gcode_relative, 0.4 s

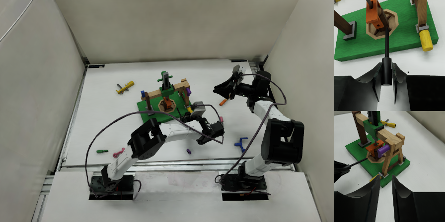R 378 -195 236, 39 92 -7, 92 -39 0, 18. L 291 -40 108, 88 35 -32, 26 -92 -28, 16. Camera -191 23 964, 53 2 -85, -1 -100 -3

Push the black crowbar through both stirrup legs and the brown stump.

T2 G91 G1 X4.8 Y8.1 Z-28.0 A1.8 B-0.4 C1.2 S0.0
